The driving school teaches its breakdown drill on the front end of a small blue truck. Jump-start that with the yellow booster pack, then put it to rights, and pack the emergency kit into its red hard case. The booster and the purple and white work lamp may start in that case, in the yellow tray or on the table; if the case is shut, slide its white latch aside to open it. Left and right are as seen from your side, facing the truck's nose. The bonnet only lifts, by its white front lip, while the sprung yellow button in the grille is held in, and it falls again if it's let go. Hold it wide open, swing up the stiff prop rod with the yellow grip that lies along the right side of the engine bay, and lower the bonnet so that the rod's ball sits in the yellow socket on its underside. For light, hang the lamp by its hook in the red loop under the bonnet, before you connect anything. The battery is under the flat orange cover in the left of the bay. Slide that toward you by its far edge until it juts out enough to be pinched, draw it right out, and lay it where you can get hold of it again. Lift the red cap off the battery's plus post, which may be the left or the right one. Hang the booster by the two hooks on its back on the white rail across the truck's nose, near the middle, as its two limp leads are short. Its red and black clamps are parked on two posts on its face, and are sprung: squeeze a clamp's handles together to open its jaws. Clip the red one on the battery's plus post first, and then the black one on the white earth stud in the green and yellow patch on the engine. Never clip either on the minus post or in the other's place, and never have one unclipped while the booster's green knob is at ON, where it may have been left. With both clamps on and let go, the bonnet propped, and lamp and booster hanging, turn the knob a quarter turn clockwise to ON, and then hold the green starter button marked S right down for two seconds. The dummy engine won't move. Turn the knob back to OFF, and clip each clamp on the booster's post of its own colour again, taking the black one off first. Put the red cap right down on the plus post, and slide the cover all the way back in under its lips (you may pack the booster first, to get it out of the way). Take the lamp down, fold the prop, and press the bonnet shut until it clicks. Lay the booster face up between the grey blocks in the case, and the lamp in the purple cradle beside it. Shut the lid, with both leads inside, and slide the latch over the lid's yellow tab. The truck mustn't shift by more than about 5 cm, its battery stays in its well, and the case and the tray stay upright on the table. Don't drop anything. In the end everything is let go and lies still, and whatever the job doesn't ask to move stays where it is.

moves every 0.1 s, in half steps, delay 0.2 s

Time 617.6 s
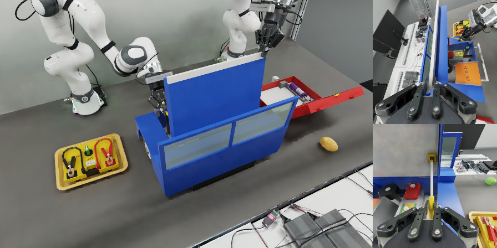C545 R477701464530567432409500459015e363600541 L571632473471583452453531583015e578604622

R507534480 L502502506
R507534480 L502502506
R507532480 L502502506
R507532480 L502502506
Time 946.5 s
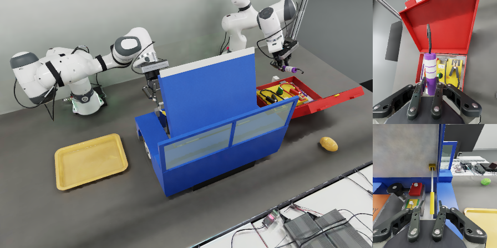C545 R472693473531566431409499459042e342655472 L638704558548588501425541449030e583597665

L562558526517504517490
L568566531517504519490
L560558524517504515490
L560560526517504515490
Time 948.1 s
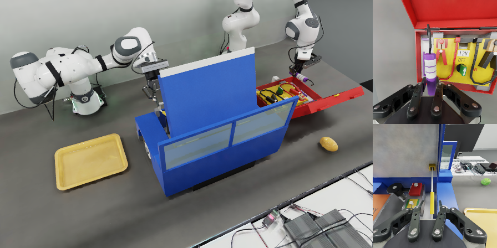C545 R472693473531566431409499459042e342655472 L669732582510598514412516455030e599597647

L554562526517510513490
L543560519515508511490
L533558512515508509490
L529558510513508507490
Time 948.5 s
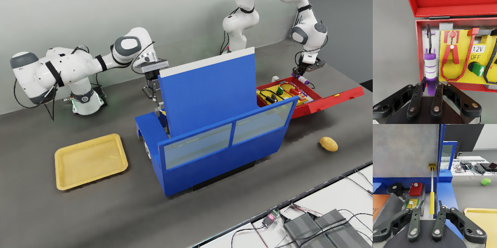C545 R472693473531566431409499459042e342655472 L676740588503598517411510457030e605600639

L525548508510508505490
L520546507510508505490
L516544505510508503490
L514542503508508503490
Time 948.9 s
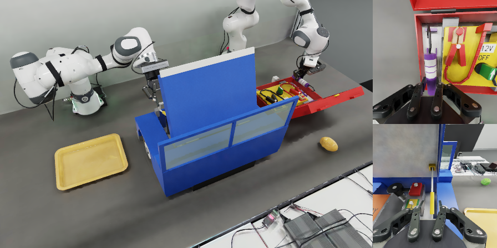C545 R472693473531566431409499459042e342655472 L678745589500598519410509457030e608602634

L514542501508506503490
L512544503508506503490
L512544503508508503490
L512542503508508503490
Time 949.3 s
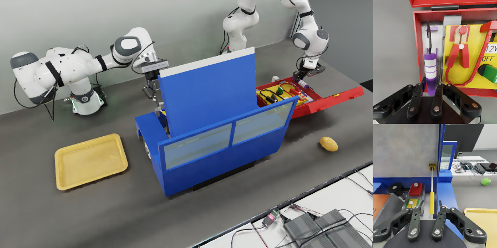C545 R472693473531566431409499459042e342655472 L679748590500598519410508457030e609603631

L510536501508508503490
L508530501508508503490
L508526501508506503490
L508524501508506503490
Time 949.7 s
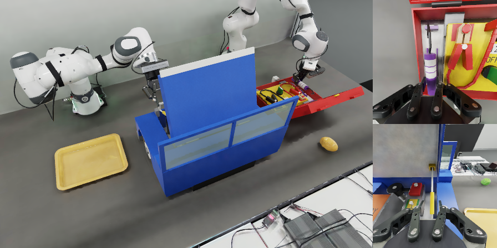C545 R472693473531566431409499459042e342655472 L679750590500598519410509457030e610604630

L508524501508506503490
L508522501508506503490
L506518504508504503490
L504510504506502502490
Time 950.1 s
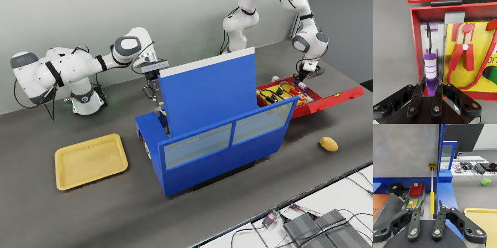C545 R472693473531566431409499459042e342655472 L679752589500598520409509459030e611605628

L502502504
L500494504
L498492504
L496492504
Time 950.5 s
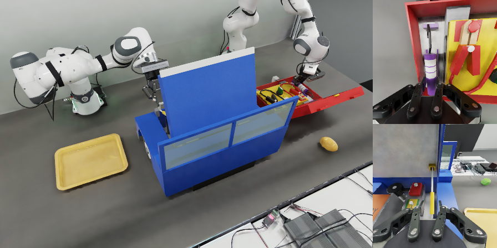C545 R472693473531566431409499459042e342655472 L680754589499597523409509460030e613607625

L496492504
L496492504
L496492504
L496492504
L496492504
L496492504
L496494504
L496496504
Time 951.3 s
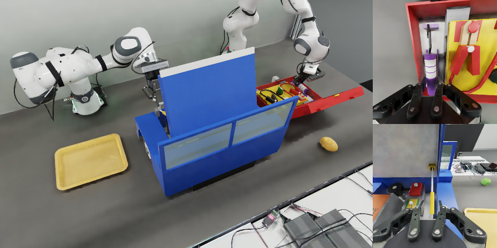C545 R472693473531566431409499459042e342655472 L680754589499597523409509460030e613606625

L496500504
L496502504
hold
hold
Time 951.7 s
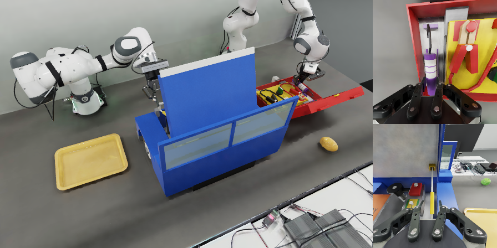C545 R472693473531566431409499459042e342655472 L680753590499597523409509460030e613606626

hold
hold
hold
L504514498500500500490
L506524498
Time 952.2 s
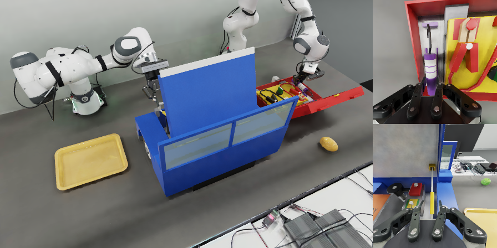C545 R472693473531566431409499459042e342655472 L680753590499597523409509460030e613606626

L506528498
L508534497502502502490
L508540495
L510544493
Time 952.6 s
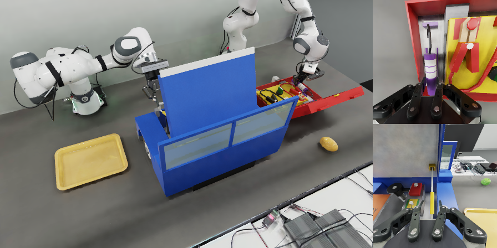C545 R472693473531566431409499459042e342655472 L680754590499597523409509460030e613606626

L509544491
L509538491
L509532489
L509530489
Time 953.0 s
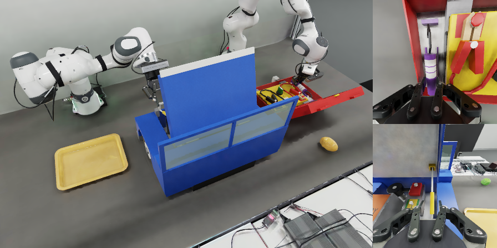C545 R472693473531566431409499459042e342655472 L680756591499597523409509460030e614607625

L511530487
L511534487
L509540487
L509538487
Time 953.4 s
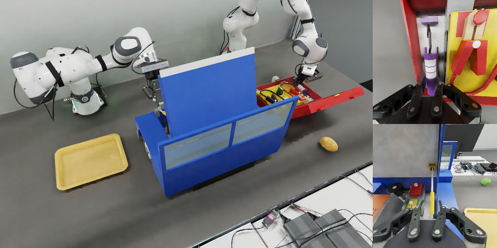C545 R472693473531566431409499459042e342655472 L680757591500597524409509460030e614607624

L509534487
L509530487
L509526487
L509524487
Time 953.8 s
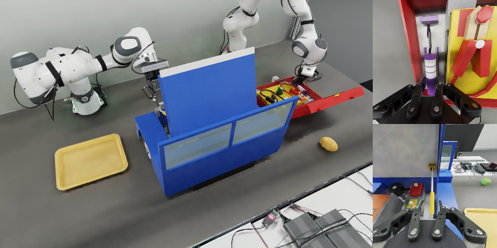C545 R472693473531566431409499459042e342655472 L680759591500597524409509461030e615608623

L507520487
L503514490
L498508494
L494502496
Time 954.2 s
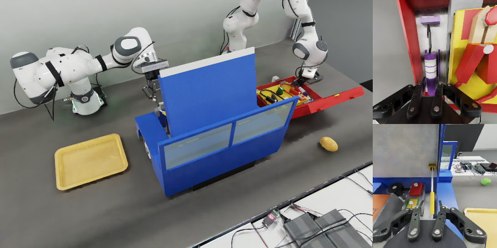C545 R472693473531566431409499459042e342655472 L681761590500597524408509461030e617610621

L494500498
L494500498
L492500497
L488500495
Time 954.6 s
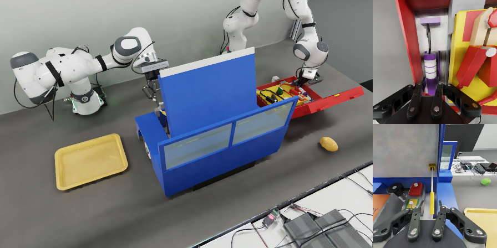C545 R472693473531566431409499459042e342655472 L682762590499597524408509461030e617610620

L488500495
L488500495
L490500495
L490500495
L490500495
L490500495
L490500495
L490500495
L490496495
L492494497
L492494497
L492494497
L492494497
L492494497
L492494497
L492494497
L492494497
L492494497
L492494497500500500514
L492494497500500500508
L492494497500500500508
L492494497
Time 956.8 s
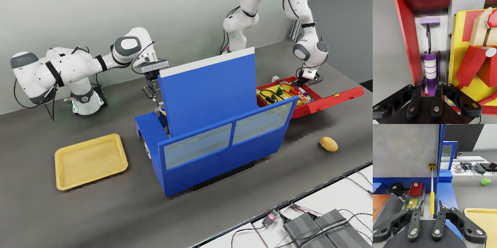C545 R472693473531566431409499459042e342655472 L681762590499597524408509461032e617610620

L498494502
L500492506
L500492506
L500492506
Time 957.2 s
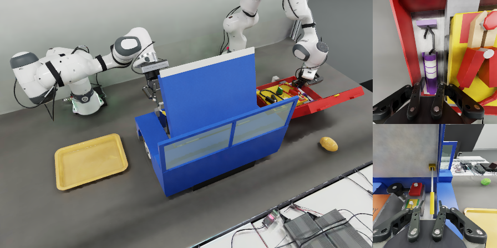C545 R472693473531566431409499459042e342655472 L680762589499597524408508461038e617610620

L500492506
L500492506
L500492506
L498494504
L498494504
L496496504
L496496504
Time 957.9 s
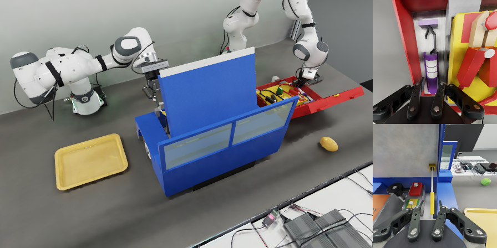C545 R472693473531566431409499459042e342655472 L681762589499597524408508461038e617610620

L496498504
L496500504
L496500504
L496500504
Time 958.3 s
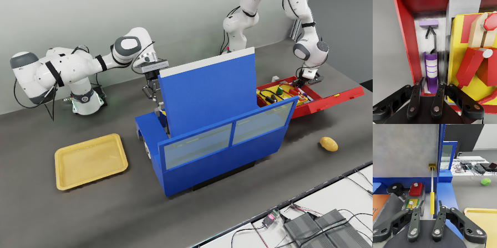C545 R472693473531566431409499459042e342655472 L681761589499597524409508460038e617610621

L498500504
L498502502
hold
hold
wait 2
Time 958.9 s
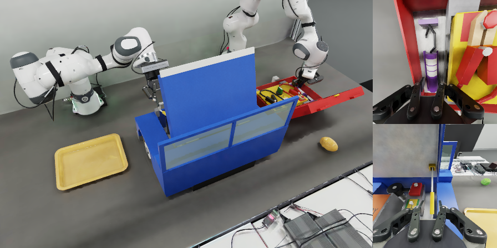C545 R472693473531566431409499459042e342655472 L680761589499597524408509461038e616610621

R498498500 L500482500
R494496502500502500500 L500462498
R494496502 L500442498
R494498502 L502428496
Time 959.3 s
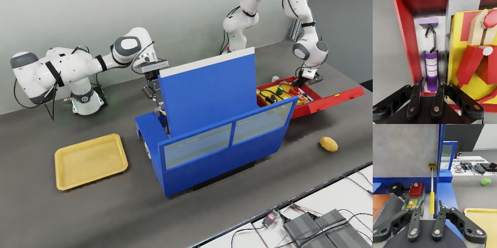C545 R472693473531566431409499459042e342655472 L680761590499597524408509461038e616609621

R494500502 L505412488
R492502501 L509404479
R494502500 L511418479
R494502502 L529434458493500492515
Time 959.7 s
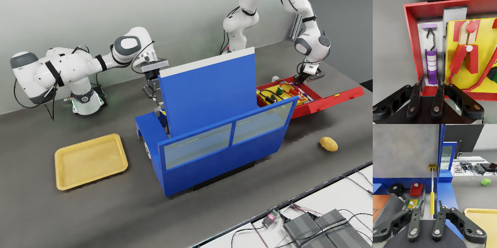C545 R472693473531566431409500459042e342655472 L680751589498597525408508461038e613606626

R496502502 L546448439487500487515
R496502504 L555460426487500485514
R498502502 L560466414483502481500
L560468406483504479500
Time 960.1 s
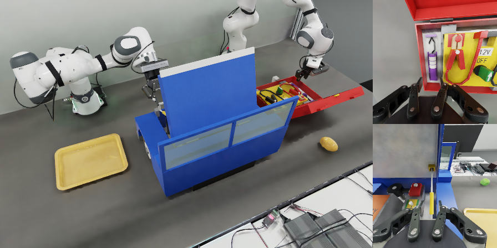C545 R472693473530566431409499459042e342654472 L681741584501598521409510461051e609603632

L562470402480504477500
L549478423487502483500
L545478421485504483500
L544476415485506481500
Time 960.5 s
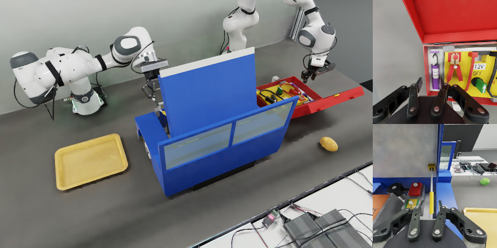C545 R472693473530566431409499459042e342654472 L687736572511599512409515461052e608603631

L548472403482506477500
L539478421487504483500
L531474418487506481500
L526470414485508479500
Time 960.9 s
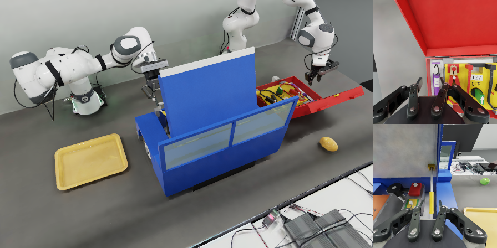C545 R472693473530566431409499459042e342654472 L690732562520598503410520462052e607603631

L523464402482510475500
L519470423487508481500
L509466425487510481500
L501458426487512479500
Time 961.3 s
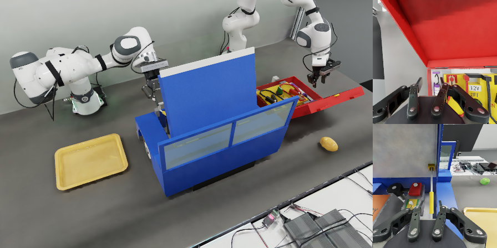C545 R472693473530566431409499459042e342654472 L691728551530595494411526464052e606603630

L495448420484516477500
L496458440489512483500
L485454449489512485500
L477450451489514483500
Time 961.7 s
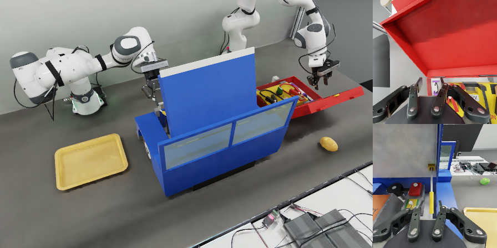C545 R472693473530566431409499459042e342654472 L688723540539591486411533468052e605602630

L466444448487518479500
L471456462489514485500
L464454466491516487500
L458450469491518487500
